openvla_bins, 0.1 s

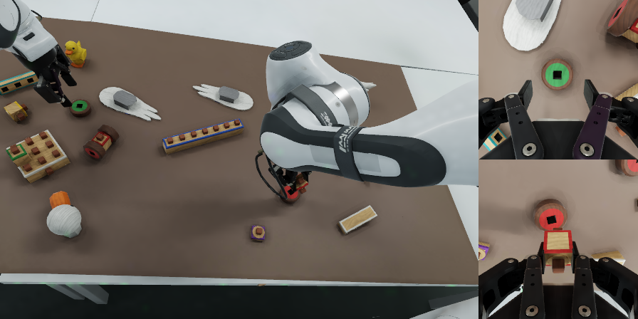R 142 55 744, 18 67 72, 88 -44 19, 32. L -429 -166 790, 8 50 86, 9 86 -51, 68. Camera 714, 16 -52 -84

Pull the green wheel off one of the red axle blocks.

127 130 132 128 128 128 0 128 128 128 128 128 128 197
